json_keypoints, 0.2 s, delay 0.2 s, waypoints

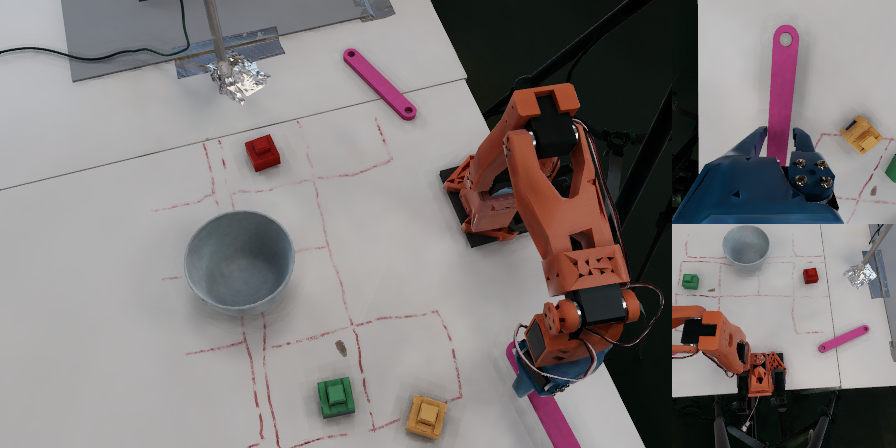R 39 216 51, 3 11 -99, 99 16 5, 21. Camera 256 298 659, -13 -44 -89, -96 29 0
{"arm": {"points": [35.8, 202.7, 170.5, 19.3, 212.4, 50.3, 59.4, 218.7, 52.2]}}

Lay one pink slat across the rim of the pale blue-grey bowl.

{"arm": {"points": [73.7, 198.1, 190.1, 70.6, 214.5, 70.8, 90.5, 212.2, 71.7]}}
